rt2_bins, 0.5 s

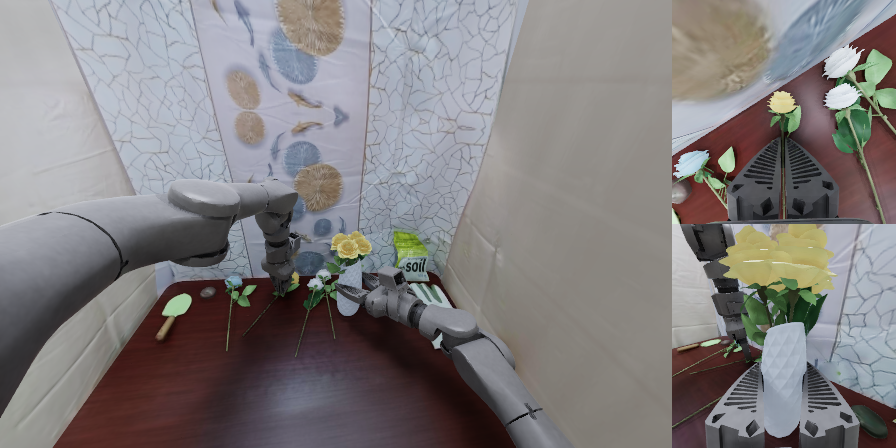R 451 -8 119, 74 63 -25, 65 -76 0, 74. L 506 220 20, 16 10 -98, -43 -89 -16, 3. Base. Camera -118 26 648, 87 1 -50, 0 -100 -1

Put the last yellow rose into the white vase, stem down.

0 128 128 128 128 128 128 108 128 127 128 127 128 128 255 128 128 128
